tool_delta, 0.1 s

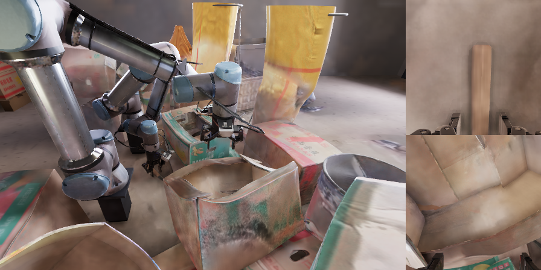R 67 442 619, -1 98 20, -100 -1 0, 88. L -265 783 852, 0 100 0, 73 0 69, 48. Camera 803, 0 53 85, 100 0 0

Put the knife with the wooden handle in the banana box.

R500500500500500500500 L500500505500500500472
